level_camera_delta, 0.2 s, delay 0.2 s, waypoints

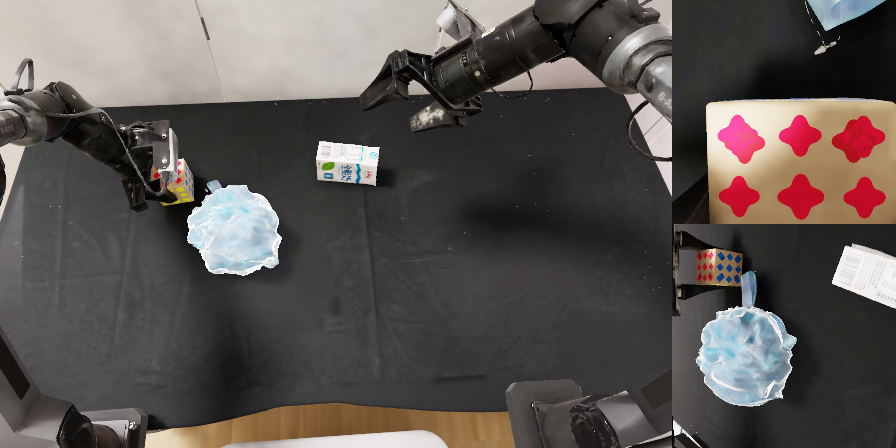R 78 442 392, -69 71 10, 72 67 20, 98. L -295 653 414, 33 94 9, 20 2 -98, 56. Camera 684, 0 89 45, 100 0 0

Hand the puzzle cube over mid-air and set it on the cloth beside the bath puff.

R501501499500500500501 L500501499500500499539
